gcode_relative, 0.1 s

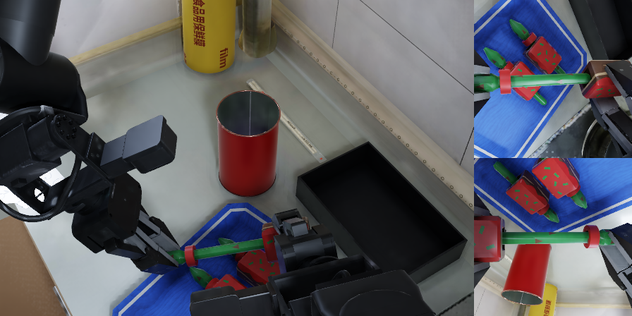R 378 -61 157, 29 73 -62, 14 61 78, 42. L 254 19 126, 44 -38 -81, -54 -84 10, 18. Camera 90 -409 829, 35 55 -76, 85 -53 0

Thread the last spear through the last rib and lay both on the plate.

T1 G91 G1 X-1.2 Y0.6 Z-0.2 A0.0 B0.0 C0.0 S0.0
T2 G91 G1 X0.0 Y0.0 Z0.0 A0.0 B0.0 C0.0 S0.0
